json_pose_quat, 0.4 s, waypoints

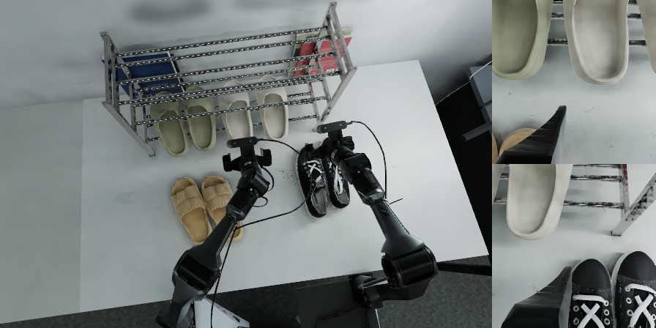R 469 -226 168, 59 5 -81, 7 -100 -1, 99. L 470 28 158, 62 2 -79, 2 -100 -1, 99. Camera 171 65 1105, 27 -3 -96, -14 -99 0
{"right": {"position": [0.469, -0.226, 0.168], "rotation": [0.015, -0.949, -0.034, -0.312], "gripper": 0.099}, "left": {"position": [0.470, 0.028, 0.158], "rotation": [0.007, -0.945, -0.007, -0.327], "gripper": 0.099}}

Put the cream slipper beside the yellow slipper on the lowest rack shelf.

{"right": {"position": [0.469, -0.226, 0.167], "gripper": 0.100}, "left": {"position": [0.458, 0.028, 0.164], "rotation": [0.010, -0.946, -0.008, -0.324], "gripper": 0.100}}
